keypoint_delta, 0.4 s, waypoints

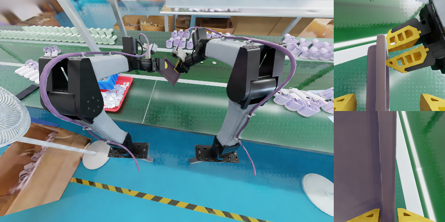R 45 387 531, -66 66 36, 31 -19 93, 9. L -33 348 496, 84 38 39, 54 -56 -63, 48. Camera 573, -3 86 50, 100 3 0

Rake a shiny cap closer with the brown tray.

R499501500503498507497501490 L501507507477525523530472463
